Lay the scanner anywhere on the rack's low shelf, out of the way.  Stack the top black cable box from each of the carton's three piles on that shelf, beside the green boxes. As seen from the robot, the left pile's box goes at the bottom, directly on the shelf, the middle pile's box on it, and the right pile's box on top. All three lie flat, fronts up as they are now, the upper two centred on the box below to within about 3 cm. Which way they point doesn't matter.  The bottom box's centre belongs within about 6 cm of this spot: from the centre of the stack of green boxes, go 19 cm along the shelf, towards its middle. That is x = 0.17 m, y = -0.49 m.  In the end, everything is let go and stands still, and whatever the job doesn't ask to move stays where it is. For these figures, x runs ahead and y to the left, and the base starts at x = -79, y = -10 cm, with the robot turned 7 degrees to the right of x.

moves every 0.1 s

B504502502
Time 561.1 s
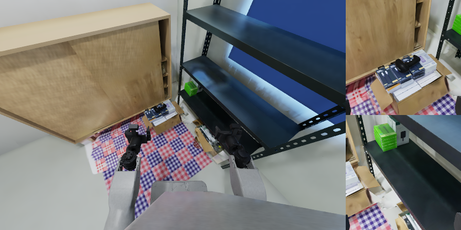C558 R574657323503537593600500497089e565647164 L448655320499536593600501501089e454646162 E500558

L503501499 B509504505
L503501499 B513507508
L503501499 B516509508
L502501499 B518509509
B518510509
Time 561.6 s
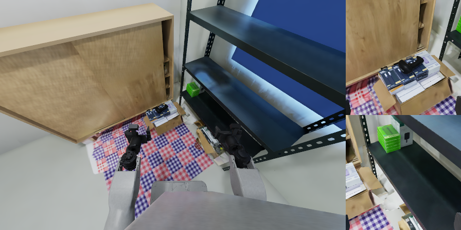C557 R579654326504537593600500496089e568644168 L453652325500536593600501500089e457643166 E500558

B518509509
B518510509
B518510509
B518510509
B518510509
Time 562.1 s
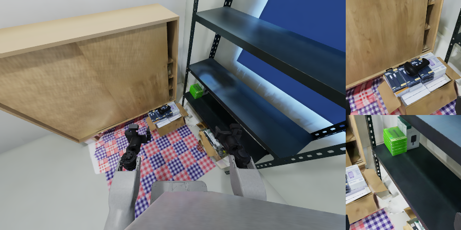C558 R576654326503537593600500497089e566644167 L450651324499536593600501500089e456643165 E500558

B519509509
B519509509
B519509509
B518509509
B518510509
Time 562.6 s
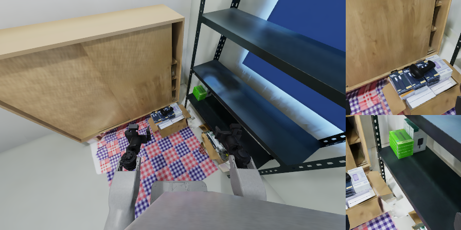C558 R581656327503537593600500497089e572646168 L456654324499536593600501501089e462645165 E500558

B518510509
B518510509
B518510509
B518509509
B518509509
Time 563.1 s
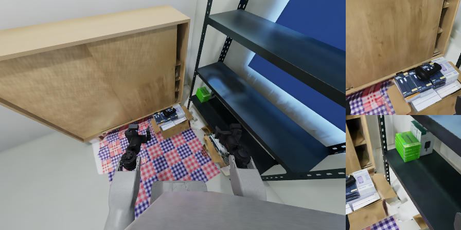C558 R577652325503537593600500497089e567641167 L451649324499536593600501500089e456641164 E500558

B518509509
B518509509
B519510509
B519510509
B519510509
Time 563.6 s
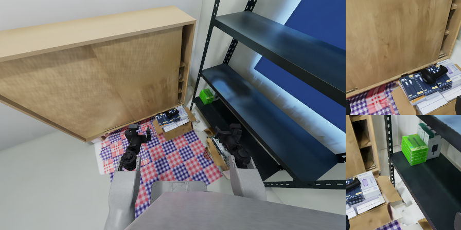C558 R578653326503537593600500497089e569643167 L452651323499536593600501501089e458642164 E500558

B518510509
B518509509
B518509509
B518509509
B518509509
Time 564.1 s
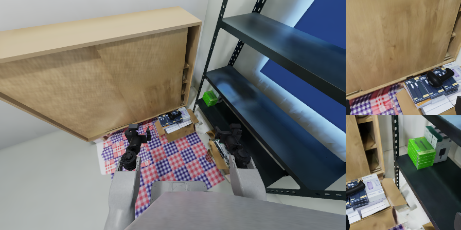C557 R577649329503537593600500497089e568639170 L452647326499536593600501501089e458638167 E500558

B518510509
B518510509
B519510509
B519509509
B519509509
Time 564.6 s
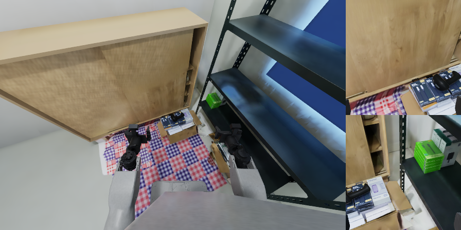C557 R579652328503537593600500497089e569641169 L453649326499536593600501501089e458641167 E500558

B519509509
B518509509
B518509509
B518509509
B518510509
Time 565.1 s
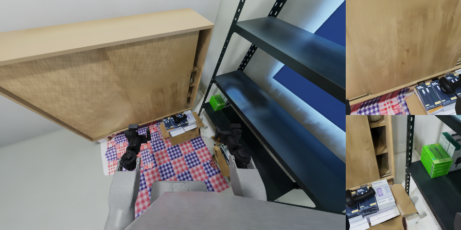C558 R577651326503537593600500497089e567641167 L451649323499536593600501501089e456640164 E500558

B518510509
B518510509
B519509509
B519509509
B519509509
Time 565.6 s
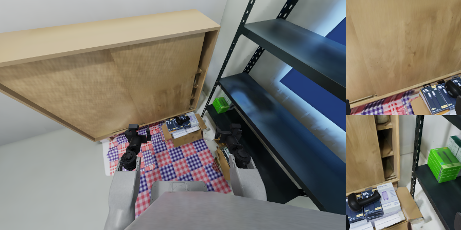C557 R578650331502537593600500498089e570640172 L452648327498536593600501502089e459639168 E500558

B518509509
B518509509
B518509509
B518509509
B519510509
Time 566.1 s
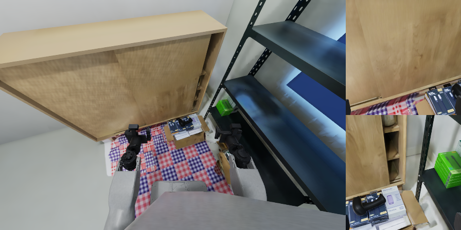C557 R577652327503537593600500497089e568641168 L451649325499536593600501501089e457641166 E500558

B519510509
B519510509
B518509509
B518509509
B518509509
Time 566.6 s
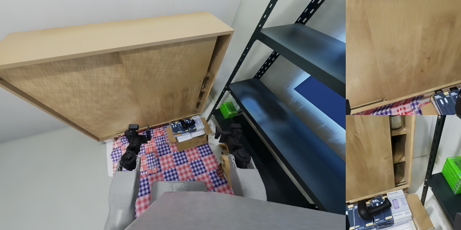C557 R575653327504537593600500496089e565642168 L450650326500536593600501500089e454642166 E500558

B518509509
B519509509
B519509509
B519509509
B518509509
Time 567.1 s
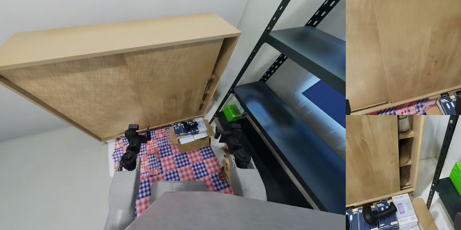C558 R577652327504537593600500496089e565642168 L451650326500536593600501499089e454641167 E500558

B518510509
B518510510
B518509509
B519509509
B519509509
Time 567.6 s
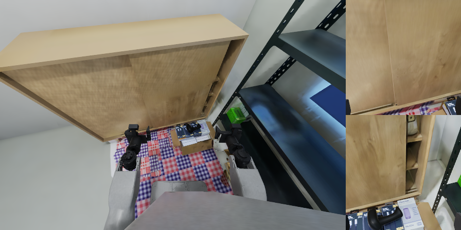C557 R577654329503537593600500497089e568644170 L452652326499536593600501501089e458643167 E500558

B519509509
B518509509
B518509509
B518509509
B518509509
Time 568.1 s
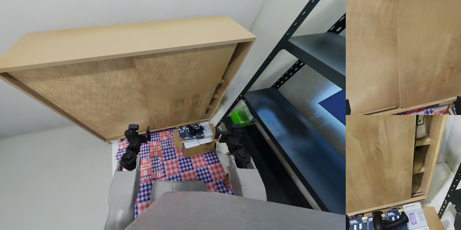C558 R577654326502537593600500498089e569643167 L451651323498536593600501501089e458643164 E500558

B519509509
B519509509
B519509509
B519509509
B518509509
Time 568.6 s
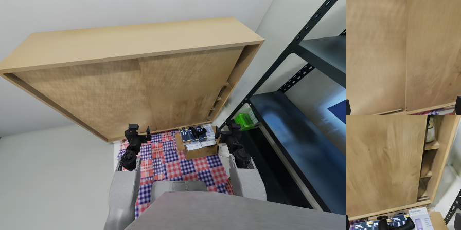C557 R574649326503537593600500497089e565639167 L449647324499536593600501500089e454638165 E500558

B518509509
B518509509
B518509509
B519509509
B519509509
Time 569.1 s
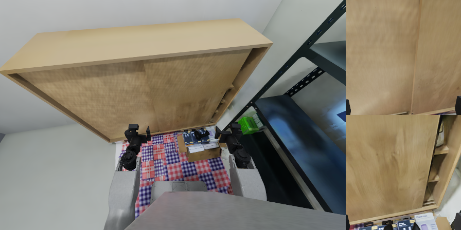C558 R580654326502537593600500498089e572643168 L454651323498536593600501502089e461643164 E500558

B519509509
B519510509
B518510509
B518509509
B518509509
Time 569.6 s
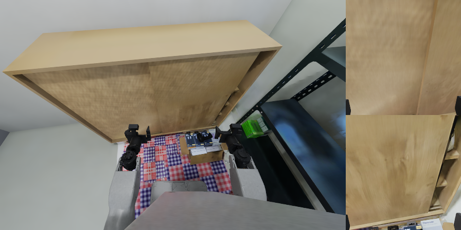C558 R579651327503537593600500497089e570641168 L453649324499536593600501501089e459640165 E500558

B518509509
B519509509
B519509509
B519509509
B514507506
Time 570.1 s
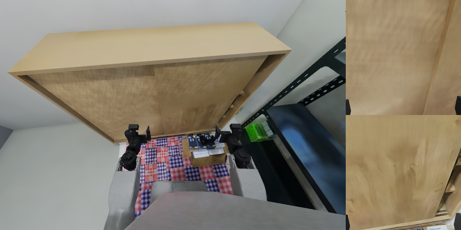C558 R576653327503537593600500497089e567643168 L450651325499536593600501500089e456642166 E500558

B509504504
B505502502
hold
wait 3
R499503501e501501501
R496512505498500502500e503503506
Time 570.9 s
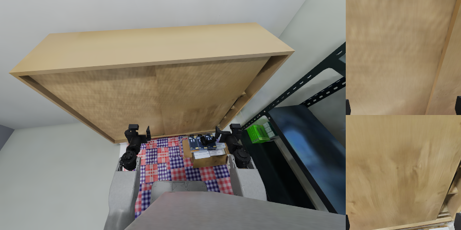C558 R576654327503538593600500496089e567643169 L451651325500536593600501500089e456642166 E500558

R492525510495500504500e507505512
R489537515493499504500e511508519
R488545518491499504500e514509524
R488554519488499505500e516510529
R487560519487499505500e518510533
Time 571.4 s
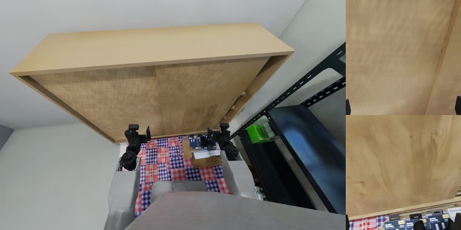C558 R570676333498552585600509497089e572646178 L451651325500536593600501500089e456642166 E500558

R490564518486500504500e520509536
R493567516484500502500e521508538
R498567513483500500500e522507540
R505565510483501499500e523505540
R512561507483502498500e522503540
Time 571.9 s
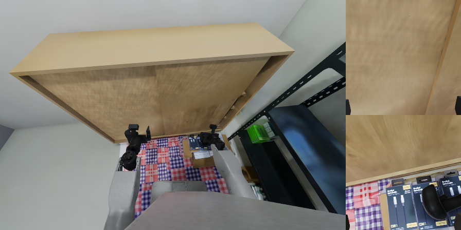C558 R566711338497575566599511492089e582650195 L451651325500536593600501500089e456642166 E500558

R518557504483502497500e521501538
R522551502484502496500e520499536
R525543501486502496500e518498532
R527535500488502495500e516497528
R525527499490502495500e513497522
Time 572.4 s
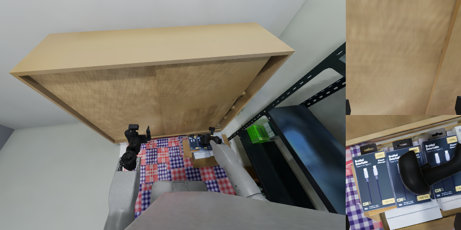C558 R575734337504589545599503487089e590649210 L451651325500536593600501500089e456642166 E500558

R520519499493502497500e510498517
R513510500496502498500e506498510
R506504500e503499504
hold
hold
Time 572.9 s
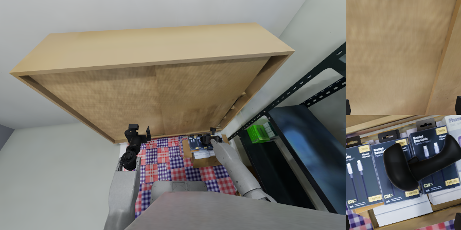C558 R579738336507591540599500485089e592649215 L451651325500536593600501500089e456642166 E500558

hold
hold
R505503502499507500500
R510506505498515499500
R509507507498518499500
R498507509498517501500
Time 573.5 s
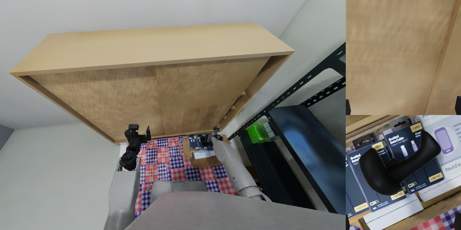C558 R586740337517592534594495466089e585650218 L451651325500536593600501500089e456642166 E500558

R498507508498518501500e473503518
R504506508498519500500e475501520
R506505510498518500500
R509505509498518500500
R504506510498518500500
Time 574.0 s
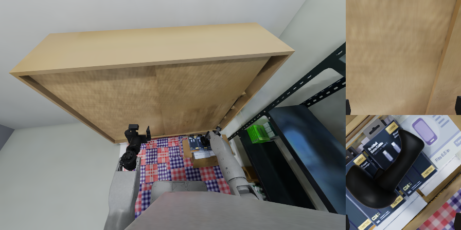C558 R592744340528593523578492437089e573650228 L451651325500536593600501500089e456642166 E500558

R503506509498518500500
R501506510498518500500e471494530
R503506510499518500500e473492532
R502506510498518500500
R501506510498517500500
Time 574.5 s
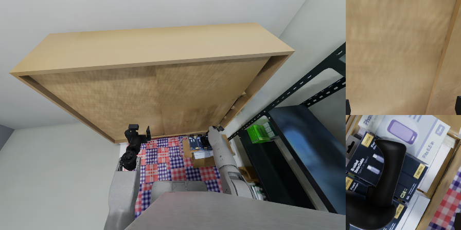C558 R596747343535593508553488416089e563647243 L451651325500536593600501500089e456642166 E500558

R504505510498518500500
R507505510498518499500
R507511510498517499500
R506516511499516500500
R503521508499509500500
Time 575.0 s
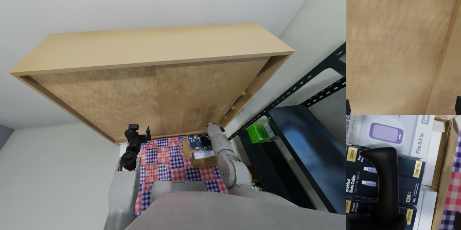C558 R598754346536593495527484405089e562639262 L451651325500536593600501500089e456642166 E500558

R501523507
R504522503
R504521502e507500522
R503521503e503513509 L500503500
R501516499 L500506500
